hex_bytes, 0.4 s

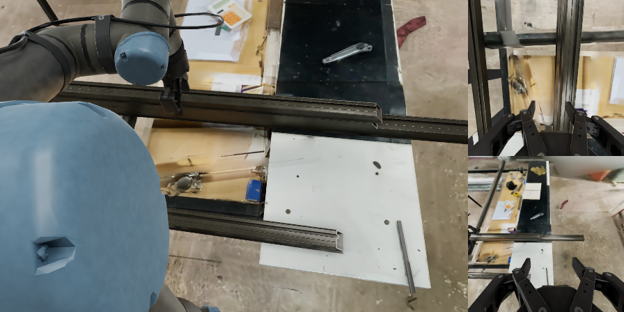R 343 308 260, 6 85 52, 99 0 -12, 88. L -164 627 480, 0 100 0, 14 0 99, 67. Camera 809, -6 89 46, 100 6 0

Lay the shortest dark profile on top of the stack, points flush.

8008008008008008000007FE10E8AD8067FC8143A1
